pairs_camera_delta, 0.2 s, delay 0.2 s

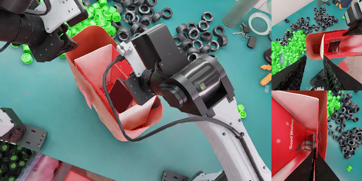R -1 -26 576, -38 -5 93, 76 -58 28, 3. L -148 -115 503, 39 -6 92, 52 84 -17, 45. Camera 853, 13 -28 -95

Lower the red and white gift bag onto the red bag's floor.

R: position x=-6 y=-16 z=-25 rotation rx=+4.5 ry=-4.8 rz=+4.0 grip=-3 | L: position x=+14 y=-1 z=+1 rotation rx=+0.1 ry=-0.9 rz=+1.3 grip=-1
